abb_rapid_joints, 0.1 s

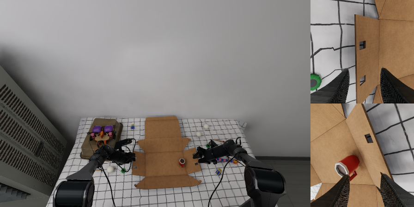R joints -6 98 -49 45 54 -16, 292 -203 83, 8 57 -82, -33 -76 -56, 36. L joints 1 88 -40 -47 43 28, 276 194 88, 19 -45 -87, 6 -88 47, 37. Camera -67 48 936, 69 1 -73, 1 -100 0
T_ROB_R: MoveAbsJ [-6.1,97.6,-49.0,44.5,53.6,-15.7], vmax, fine, tool0;
T_ROB_R: g_MoveTo 36.4;
T_ROB_L: MoveAbsJ [0.7,88.1,-40.3,-46.7,43.0,28.2], vmax, fine, tool0;
T_ROB_L: g_MoveTo 36.7;

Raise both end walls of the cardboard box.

T_ROB_R: MoveAbsJ [-6.2,95.7,-49.0,41.7,51.8,-22.7], vmax, fine, tool0;
T_ROB_R: g_MoveTo 36.8;
T_ROB_L: g_MoveTo 35.9;
